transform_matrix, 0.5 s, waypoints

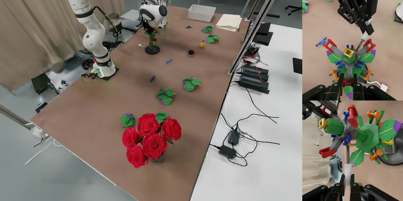R 176 -121 251, -65 35 -68, 70 -8 -71, 14. L 166 20 279, 20 -48 -86, -92 -38 0, 19. Camera 859 -1159 866, -32 51 -80, 86 50 -3
right matrix: 0.300 0.700 -0.648 0.176 0.935 -0.082 0.345 -0.121 0.189 -0.709 -0.679 0.251; gripper: 0.014
left matrix: 0.326 -0.924 0.198 0.166 -0.791 -0.382 -0.478 0.020 0.518 -0.001 -0.855 0.279; gripper: 0.019

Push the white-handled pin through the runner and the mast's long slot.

right matrix: 0.301 0.698 -0.650 0.176 0.937 -0.088 0.339 -0.112 0.179 -0.711 -0.680 0.248; gripper: 0.000
left matrix: 0.326 -0.924 0.198 0.166 -0.791 -0.382 -0.478 0.020 0.518 -0.001 -0.855 0.278; gripper: 0.000
